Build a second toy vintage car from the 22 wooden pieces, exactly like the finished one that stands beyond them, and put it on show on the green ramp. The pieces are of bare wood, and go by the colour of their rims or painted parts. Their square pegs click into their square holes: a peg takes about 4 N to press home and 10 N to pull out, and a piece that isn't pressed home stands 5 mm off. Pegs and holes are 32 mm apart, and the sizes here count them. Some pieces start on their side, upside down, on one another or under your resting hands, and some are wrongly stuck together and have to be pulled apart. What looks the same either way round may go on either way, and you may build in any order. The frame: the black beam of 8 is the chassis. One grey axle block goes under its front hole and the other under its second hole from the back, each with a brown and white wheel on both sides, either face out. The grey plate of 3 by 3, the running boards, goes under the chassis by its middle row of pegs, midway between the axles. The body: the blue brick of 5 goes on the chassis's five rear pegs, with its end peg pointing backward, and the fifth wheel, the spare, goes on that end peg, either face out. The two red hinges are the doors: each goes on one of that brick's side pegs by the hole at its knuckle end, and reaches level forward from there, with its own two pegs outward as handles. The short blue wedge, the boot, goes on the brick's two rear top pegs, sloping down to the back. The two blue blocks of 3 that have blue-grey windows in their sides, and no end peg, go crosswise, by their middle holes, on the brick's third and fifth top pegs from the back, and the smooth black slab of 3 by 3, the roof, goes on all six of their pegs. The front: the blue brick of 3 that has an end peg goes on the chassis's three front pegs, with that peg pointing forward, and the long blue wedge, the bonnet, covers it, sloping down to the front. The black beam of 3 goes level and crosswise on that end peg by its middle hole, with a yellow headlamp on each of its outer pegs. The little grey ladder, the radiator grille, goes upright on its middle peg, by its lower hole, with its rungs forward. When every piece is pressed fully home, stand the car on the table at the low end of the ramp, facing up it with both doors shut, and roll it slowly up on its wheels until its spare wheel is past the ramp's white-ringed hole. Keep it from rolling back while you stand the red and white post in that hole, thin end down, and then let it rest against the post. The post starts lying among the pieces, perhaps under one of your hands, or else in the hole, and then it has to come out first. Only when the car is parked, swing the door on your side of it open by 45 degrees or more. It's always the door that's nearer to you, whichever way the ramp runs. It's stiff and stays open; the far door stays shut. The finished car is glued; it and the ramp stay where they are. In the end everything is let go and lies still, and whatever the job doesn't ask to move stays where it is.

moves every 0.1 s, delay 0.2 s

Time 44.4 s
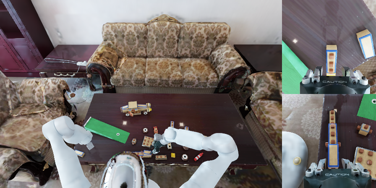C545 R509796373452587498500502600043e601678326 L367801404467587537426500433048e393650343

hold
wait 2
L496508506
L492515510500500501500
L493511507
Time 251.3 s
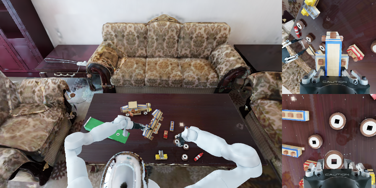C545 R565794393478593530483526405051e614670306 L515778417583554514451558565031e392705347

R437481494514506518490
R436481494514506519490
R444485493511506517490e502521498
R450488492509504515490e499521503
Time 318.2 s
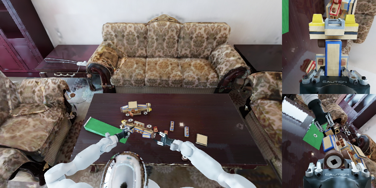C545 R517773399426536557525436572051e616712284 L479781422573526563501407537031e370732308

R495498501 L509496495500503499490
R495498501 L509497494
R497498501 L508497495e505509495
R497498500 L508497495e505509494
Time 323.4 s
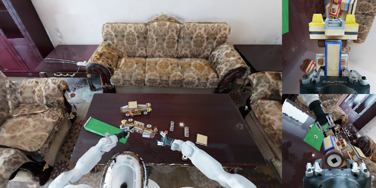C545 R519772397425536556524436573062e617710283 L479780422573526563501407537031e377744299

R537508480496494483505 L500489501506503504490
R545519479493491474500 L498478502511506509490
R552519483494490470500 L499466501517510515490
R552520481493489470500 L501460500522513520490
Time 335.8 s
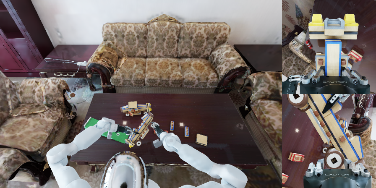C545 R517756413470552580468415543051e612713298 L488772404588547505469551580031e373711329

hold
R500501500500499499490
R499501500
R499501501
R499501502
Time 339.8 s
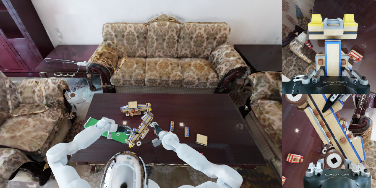C545 R516758416469552580467415542051e609719299 L488772404588547504469551580031e373709330

R500502500 L508493493500502498490
R500502500 L508493493500502498490
L506495495
R500501499 L504497496500501499490
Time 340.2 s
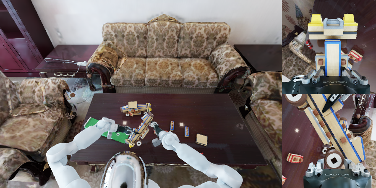C545 R516758416469552580467415542051e609719299 L488772404588547504469551581031e373709330

L503497497
R500501499 L502498498
R500500499 L501499499500500500490
R501500498 L500500500
R500499498 L499501501
Re499505497 L498501501
Re499505497 L499501501
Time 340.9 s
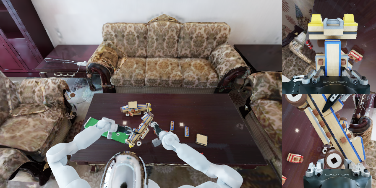C545 R516758416469552580467415542051e609719299 L488772404588547504469551581031e373709330

hold
hold
hold
L498501501500499501490
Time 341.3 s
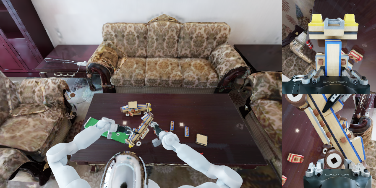C545 R516758416469552580467416543051e609720298 L488772404589546504470551581031e373709330

L498502502
L498502502
L497502502
L497502502
L498502502
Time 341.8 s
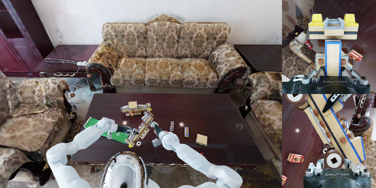C545 R516758416470552580467416543051e609720298 L488772404588547504469551581031e373709330

L498502502
L498502502
L498502502
L498501502
L498501501
L499501501
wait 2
L500500500
R499501500500499500490 L500499499
R499500500500499500514
R499500500500499500513
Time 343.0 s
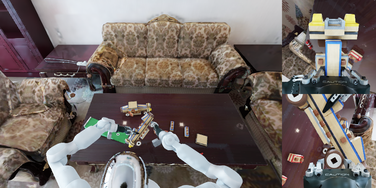C545 R516758416469552580467416543051e609720298 L488772404588547505469551581031e373709330

R500500500500500500510
R502501501 L502498497
R502501501 L503498498
L502498498
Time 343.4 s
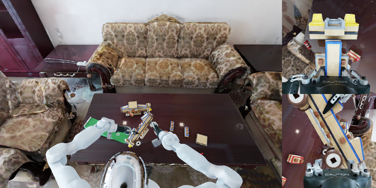C545 R515758415468552579467416542062e609720298 L487773405588548506468550580031e373709330

L502499499
R504494491 L502499499
R508488482
R510489479499496494500
R510494481499492487500
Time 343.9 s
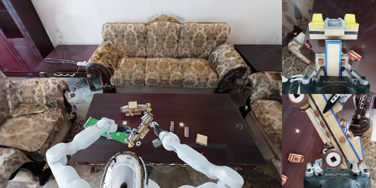C545 R517757413469552580467416542063e610718297 L488772404588547505468550580031e373709330

R510501494499487478500e502489507 L492498500
R509510502497484471500e495494520 L482496501
R510512507496483470486 L470496504
R510512508496481471486 L464496505
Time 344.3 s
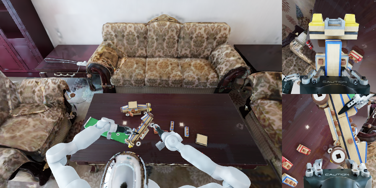C545 R521757408472562573441429537063e613712297 L487771404588547504469551580031e372709329

R512512509495480472491 L470498504
R512513508494479472500 L477499504
R512517511494478473500 L489499502e498493500
R511523514493478474500 L495501502e500494502
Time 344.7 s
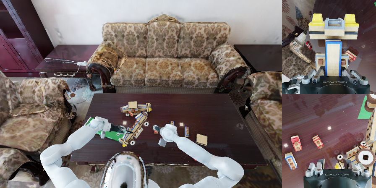C545 R525763409482577561408465517050e608709308 L475769405588547504469551580031e368706326

R509540523494485480500 L498502501
R505552531497490487500 L498502501
R502559529497496494500 L498501501
R502556527 L498501501
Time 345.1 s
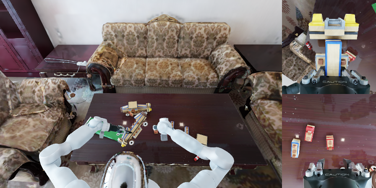C545 R528774417493585552400497491050e601708320 L474769405588547504469551580031e368704326

R501544522e484502516 L498501501
R502535516e488495515
R503522514
R502518511
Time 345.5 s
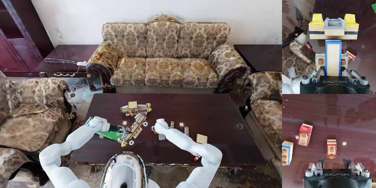C545 R527795427494587550401500489050e593713327 L473769405588547505469551580031e368704326

R501511506
R501506501e499497503
Re501495502
hold
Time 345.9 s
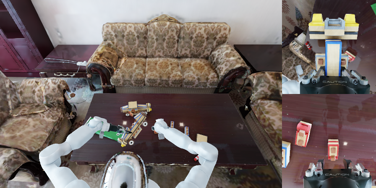C545 R527800431495587550401500490050e590713330 L473769405588547505469551580031e367704326

hold
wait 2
R500508504
R500514508
R501512506
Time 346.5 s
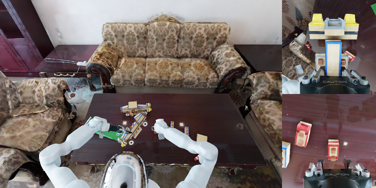C545 R527801432495586550401500490050e589712330 L473770405588547505469551580031e367704326

R501511505
R500511506e494494508
R500511504e494492508
R502507505
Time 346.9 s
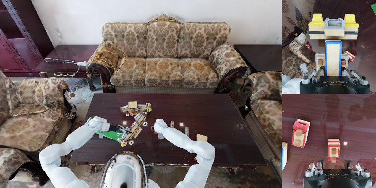C545 R527805434495587550401500490050e587713332 L473770405588547505469551580031e367704326

R501505505
R500506504
R500507504
R500508503
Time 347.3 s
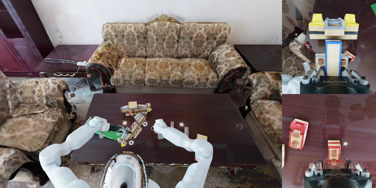C545 R527808436495587550401500490050e585711334 L473770405588547505469551580031e367704326

R501506501e497494505
R501503500500501500460e498493504
R501499501500500500460
R500499501500500500461
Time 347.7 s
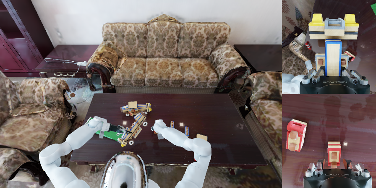C545 R527811437495587550400500490044e583711335 L473770405588547505469551580031e367704326

R500500500500500499470
R500500500500500499470
R499499500500500500469
hold
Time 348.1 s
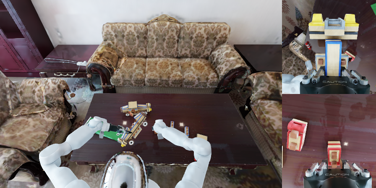C545 R527811437495587550400500490031e583710336 L473770405588547505469551580031e367704326

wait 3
R499488497502501501490
R498476493504503502490
R491460481510508507490
R485450470516512511490
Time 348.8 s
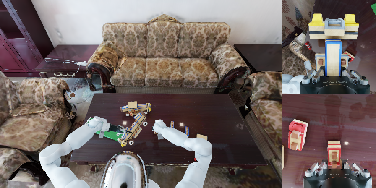C545 R528808436496586551400500492031e586710334 L473770405588547505469551580031e367704326

R479449459517512512490
R477448456517512512490
R477446457517511513490
R479447458517511514490
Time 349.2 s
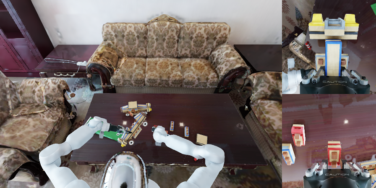C545 R525787426498571571402486511031e597710324 L473770405588547505469551580031e367704326

R480447458518510515490e509517478
R480448458518509516490e505522478
R483453459516507516490
R484455462516506515490
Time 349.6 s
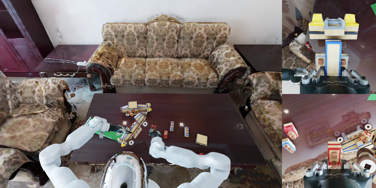C545 R519764411500548588409463520031e602715315 L473770405588547505469551580031e367704326

R486456465515506514490e491535481 L509501500
R483460465514505514490e484546478 L518503499
R482485493510505512490 L530504496
R477509521505503508490 L537505495
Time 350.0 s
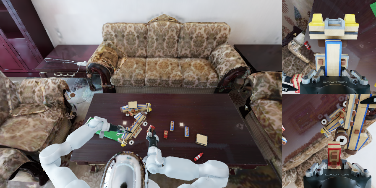C545 R514743396502524597421440517031e600725309 L474770406588548506468550580031e368705327

R487515530503502502490e475530496 L531503496
R493513524e481528487 L522501496
R497515518 L510501498
R495512516 L505500499
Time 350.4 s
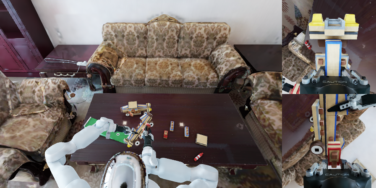C545 R506743402503516599428432514031e591737307 L486772405588547505468550580031e372707330

R498506509e491512493 L503499499
R500501504e494511491 L503499499
L502499499
L502499499
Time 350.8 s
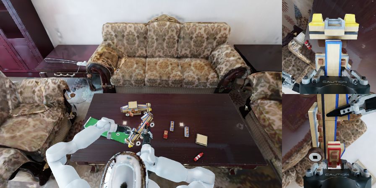C545 R505747407504517599428432514031e587742305 L487772405588547505468550580031e373708331

L502499499
hold
hold
hold
hold
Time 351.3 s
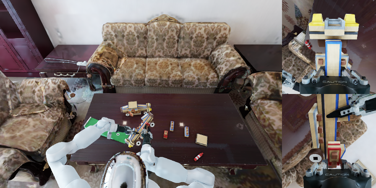C545 R505747407504517599428432515031e586744304 L488772405588547505468550580031e373708331

R499503500
R498506500
R498508500e492515483
R498508500499499501490e490519478
R500510499
R501508500
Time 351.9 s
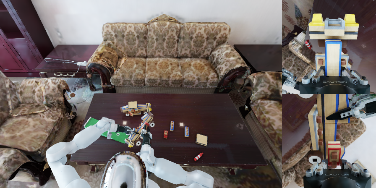C545 R504749408503516599428432514031e584747301 L488772405588547505468550580031e373708331

R499505500e490513484
R500502500e491512485
R501503499
hold
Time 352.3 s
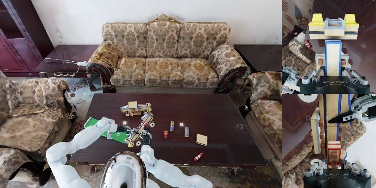C545 R503751408503517599428432514031e582751296 L488772405588547505468550580031e373708331

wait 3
R500501501
R500501502e493508490
R499501503e490510487
R500504502
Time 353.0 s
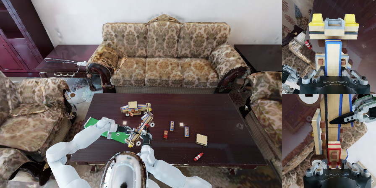C545 R504751408503517598428432514031e581752294 L488772405588547505468550580031e373708331

R500503502
R499502503
R499502503e492507492
R500501502e493507491
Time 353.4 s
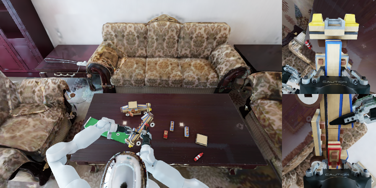C545 R503752409503517598428432514031e578755291 L488772405588547505468550580031e373708331

hold
hold
hold
hold
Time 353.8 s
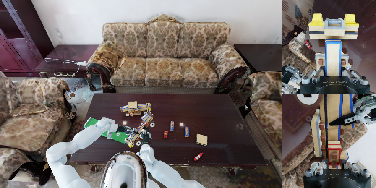C545 R503752409503517598428432514031e576756289 L488772405588547505468550580031e373708331

R500502500 L501499498500501499490
R499503501 L503498497
R499503502 L503498497500502499490
R499504502e494505494 L504497496
R499504502e493505493 L505496496
R499505502 L505496496500501498490
